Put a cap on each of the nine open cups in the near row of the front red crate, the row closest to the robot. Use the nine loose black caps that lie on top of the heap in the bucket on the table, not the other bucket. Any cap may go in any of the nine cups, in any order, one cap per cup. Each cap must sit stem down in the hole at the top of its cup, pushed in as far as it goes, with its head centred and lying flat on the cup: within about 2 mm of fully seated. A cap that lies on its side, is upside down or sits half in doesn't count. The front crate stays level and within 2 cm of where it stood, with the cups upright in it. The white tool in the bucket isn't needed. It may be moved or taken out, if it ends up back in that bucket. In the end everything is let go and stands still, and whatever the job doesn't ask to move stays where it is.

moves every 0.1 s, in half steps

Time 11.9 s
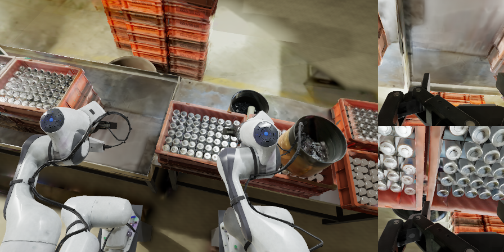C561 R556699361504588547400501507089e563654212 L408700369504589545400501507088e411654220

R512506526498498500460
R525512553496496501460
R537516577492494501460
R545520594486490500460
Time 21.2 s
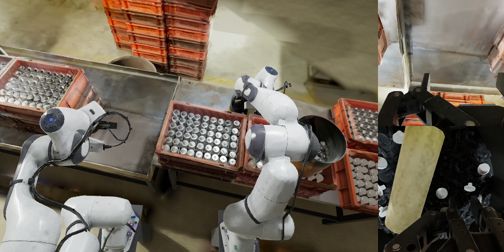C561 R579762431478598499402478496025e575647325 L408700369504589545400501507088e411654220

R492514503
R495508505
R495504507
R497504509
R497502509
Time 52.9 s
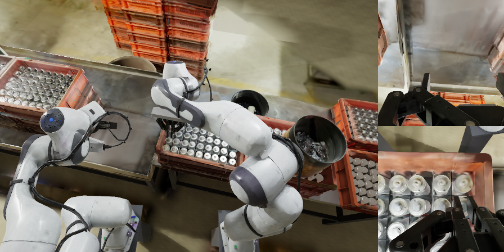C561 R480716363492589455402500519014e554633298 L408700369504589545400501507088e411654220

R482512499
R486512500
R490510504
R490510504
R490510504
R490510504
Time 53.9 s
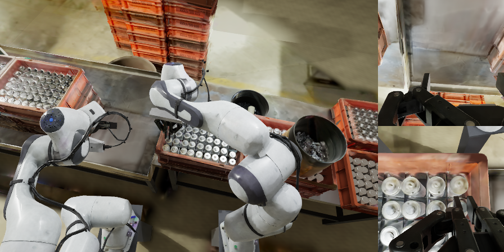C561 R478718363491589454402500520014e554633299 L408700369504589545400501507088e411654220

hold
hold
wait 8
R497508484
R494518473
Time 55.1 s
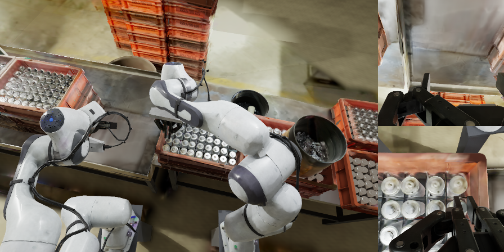C561 R477717363490589454402500520014e553633299 L408700369504589545400501507088e411654220

R490524463
R494528462
R498526464504502499490
R503520467
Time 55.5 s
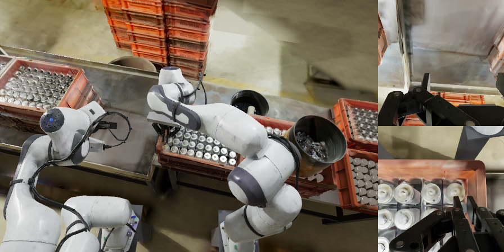C561 R475720359490588454402499520014e553633298 L408700369504589545400501507088e411654220

R503516469
R505514469
R504516471
R504516471
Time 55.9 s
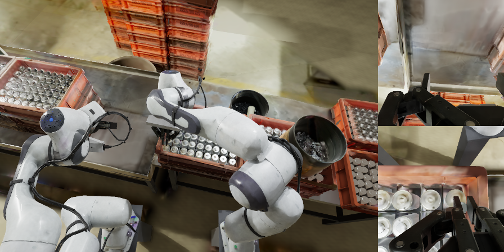C561 R474722356490589455402499520014e553632296 L408700369504589545400501507088e411654220

R504514477
R505512481
R506508487
R506506489
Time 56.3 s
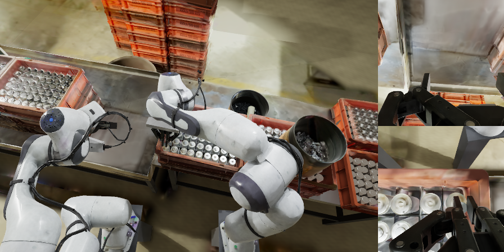C561 R474723355490589455402499520014e553632295 L408700369504589545400501507088e411654220

R506506489
R506506489
R506504489
R505502491
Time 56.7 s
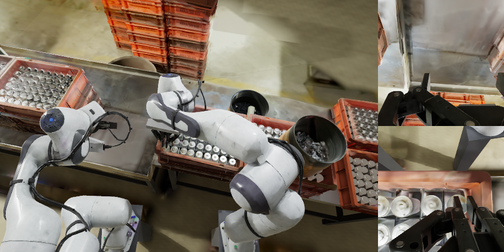C561 R474724354490589455402500520014e553631294 L408700369504589545400501507088e411654220

R503500495
hold
R503500504
R501500504
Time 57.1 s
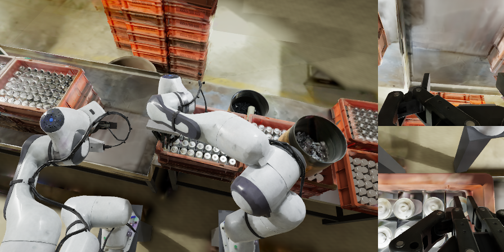C561 R475723353490589456402500521014e554631292 L408700369504589545400501507088e411654220

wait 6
R498504500
R498508500
R498512500496500501490
R498516498
R498520500494500499490
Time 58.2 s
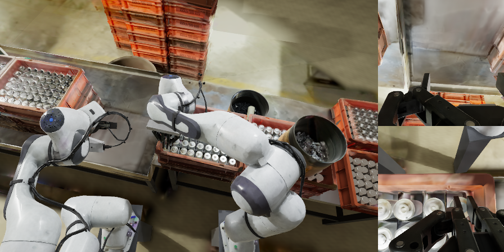C561 R475724353490589455402500521014e554631293 L408700369504589545400501507088e411654220

R498524500494498499490
R498520502
R498514502
R498508502
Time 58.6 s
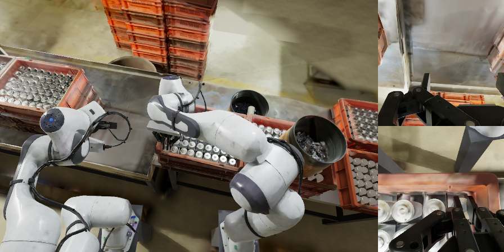C561 R475726352491588453402501521014e553632294 L408700369504589545400501507088e411654220

R499506504
R499506504
R499506504
R499506504
R499504504
R499504504
R499504504
R499504504
R498504502
R500504502
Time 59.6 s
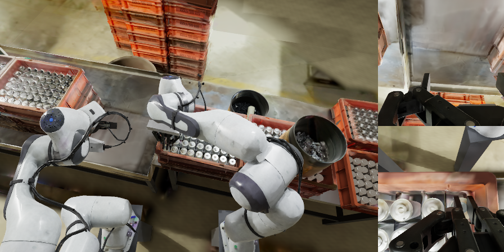C561 R475726353490588453402500521014e553632295 L408700369504589545400501507088e411654220

R500504500
R502504500
R502504500
R502504500
R502504500500500500514
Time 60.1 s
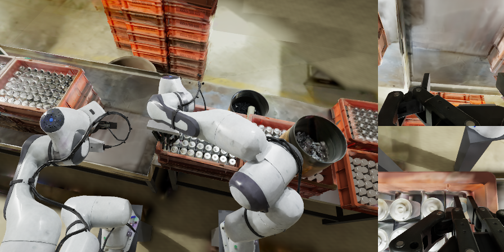C561 R474726353490588453402500520014e553632295 L408700369504589545400501507088e411654220

R502504500500500500510
R502504500500500500510
hold
hold
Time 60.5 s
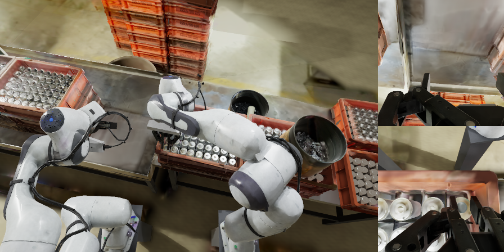C561 R475727353491587452402500520023e553632296 L408700369504589545400501507088e411654220

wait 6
R512472510502508498500
R522444523504514497500
R546440537503524495507
R568438546505530495507
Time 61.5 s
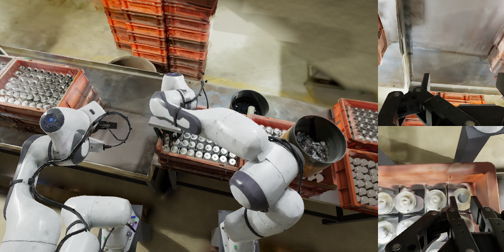C561 R477724357488588455403500526027e554632295 L408700369504589545400501507088e411654220

R584442545503534493507
R565454526501528496500
R566462522501530494500
R568468518501536494500
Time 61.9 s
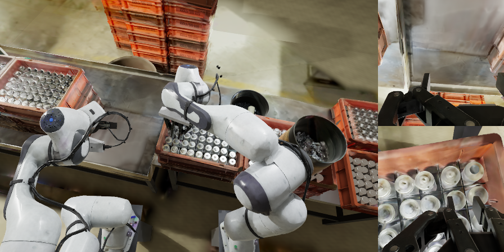C561 R488720365484590459408501539031e557631292 L408700369504589545400501507088e411654220

R570470519499538494500
R579468524501542494500
R582468530501544496500
R569470524501540496500
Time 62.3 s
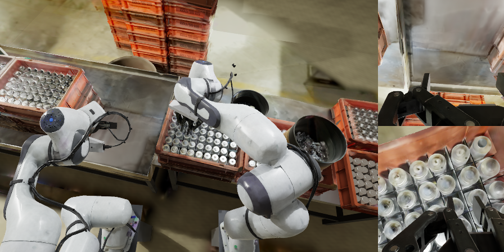C561 R499718372480591462416504555031e559630290 L408700369504589545400501507088e411654220

R567470524503542495500
R567470526503546495500
R555472518501540496500
R562470521501544496500
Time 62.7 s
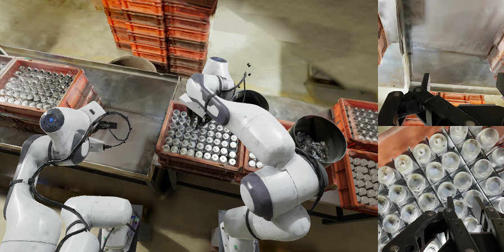C561 R509716378476592468428506569031e561629287 L408700369504589545400501507088e411654220

R567470526501548494500
R551474518501540496500
R558472521501542496500
R563472524501546494500
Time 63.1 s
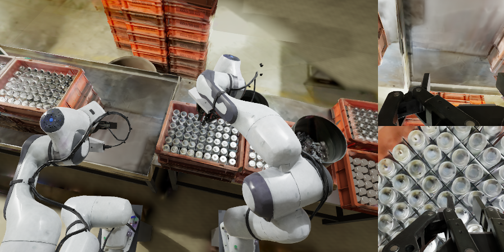C561 R518715383473593474443507582031e563629286 L408700369504589545400501507088e411654220

R551474516499538496500
R558474519499540494500
R565474524499546492500
R551476518499538494500
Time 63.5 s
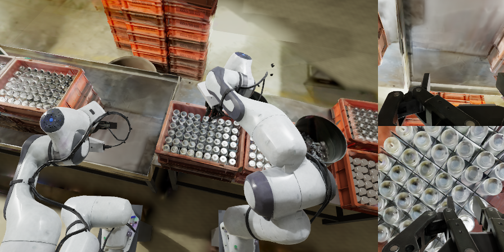C561 R527714388471593479461508592031e564628285 L408700369504589545400501507088e411654220

R560476521499540492500
R567474528499544492500
R554474520499536492500
R563472524498540490500
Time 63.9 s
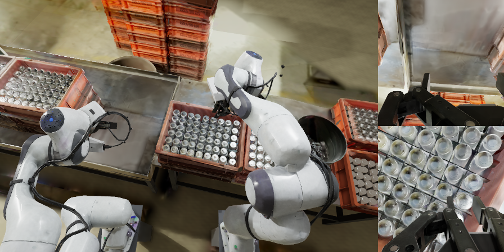C561 R535713393469594484479509597031e565628285 L408700369504589545400501507088e411654220

R569470529498544488500
R581470540496550488500
R588470545496554486500
R566474532496540490500
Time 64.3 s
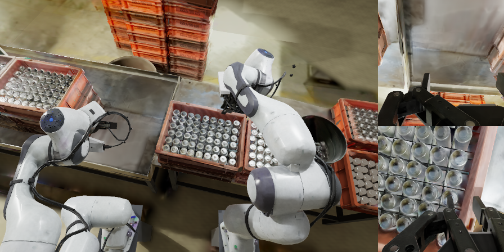C561 R546711398469595491502511599031e567628286 L408700369504589545400501507088e411654220

R565478536494540491500
R569482542492542489500
R557484538493534491500
R564486545493538491500
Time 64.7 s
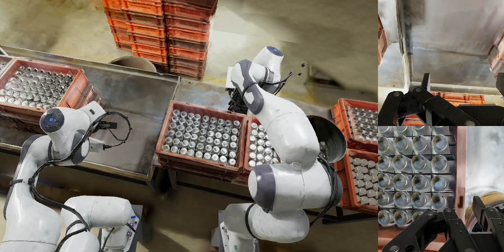C561 R554710403471595495521512597031e568629287 L408700369504589545400501507088e411654220

R573486549491542491500
R559486541493534491500
R566486544493538491500
R572488547491542491500
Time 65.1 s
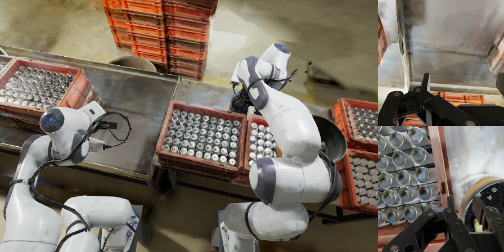C561 R563710408472596497538514591031e569630291 L408700369504589545400501507088e411654220

R561488541493536493500
R568492546491538493500
R575498551491542493500
R564496545491536493500
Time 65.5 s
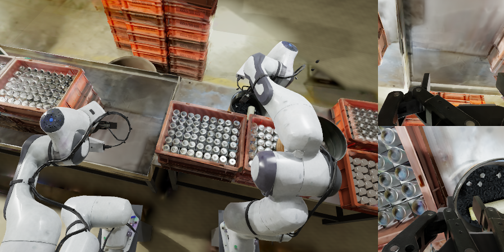C561 R572711414473596500555516582031e571631296 L408700369504589545400501507088e411654220

R564512547491536493500
R564526548489540494500
R556526544491536493500
R547542539491536493500
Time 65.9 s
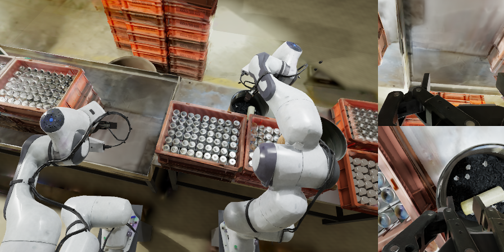C561 R580716420474597501569518570031e573633302 L408700369504589545400501507088e411654220

R538556536491538495500
R531554531491536495500
R520564523489538496500
R509572517489538496500
